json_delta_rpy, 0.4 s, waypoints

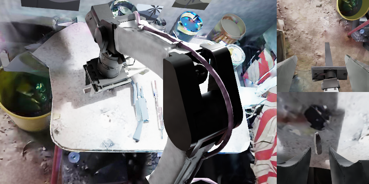R 303 -107 22, 0 -7 -100, -95 -30 2, 32. L 277 272 315, 46 1 -89, 0 -100 -1, 87. Camera -3 7 711, 37 -31 -88, -12 -95 28

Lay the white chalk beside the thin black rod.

{"right": {"position": {"x": -0.4, "y": -0.9, "z": -8.9}, "rotation": {"roll": -0.3, "pitch": 0.2, "yaw": 0.0}}, "left": {"position": {"x": 0.1, "y": -0.1, "z": 0.3}, "rotation": {"roll": 0.0, "pitch": -0.1, "yaw": -0.1}}}
